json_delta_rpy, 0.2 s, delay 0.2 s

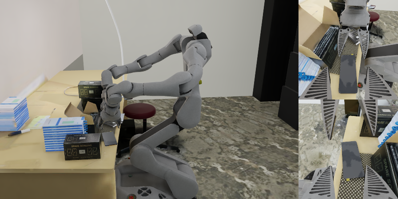R 266 160 52, -6 59 -80, 100 10 -1, 95. L 266 246 106, 14 -60 -78, -98 -21 -1, 107. Base. Camera 150 1791 823, -7 -94 -34, -100 8 0

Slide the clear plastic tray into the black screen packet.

{"right": {"position": {"x": -0.4, "y": 7.6, "z": -0.8}, "rotation": {"roll": 0.0, "pitch": 0.2, "yaw": 1.0}, "grip": 0.80}, "left": {"grip": 0.90}}
